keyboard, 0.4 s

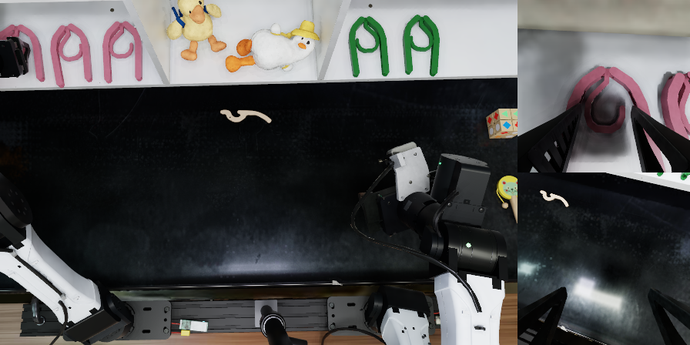R 232 737 152, -17 86 49, 95 1 32, 92. L -479 779 444, 0 74 68, 100 -3 4, 57. Camera 891, 1 97 24, 100 -1 0

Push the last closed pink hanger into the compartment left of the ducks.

L> a1 r4 z5
